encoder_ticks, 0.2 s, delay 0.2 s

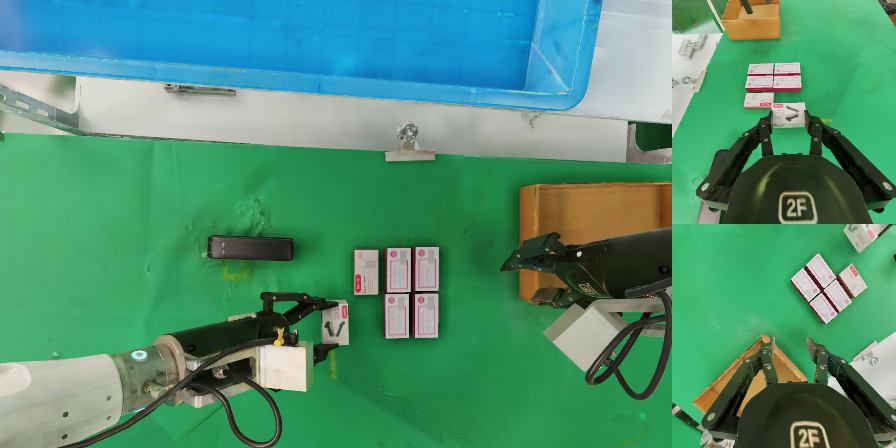R joints 117 -60 -103 22 -66 -92 -57, 378 -314 101, -18 19 -96, 68 73 1, 56. L joints -88 51 93 -81 61 36 -12, 318 -55 50, 1 -75 -67, -100 0 -1, 52. Camera 467 -11 679, -1 -9 -100, -2 -100 9
3378,1370,878,2303,1294,997,1397,56,1045,2624,3103,1122,2744,2463,1917,52

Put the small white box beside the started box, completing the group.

3385,1423,858,2304,1319,1008,1416,56,1030,2656,3126,1114,2768,2437,1872,48
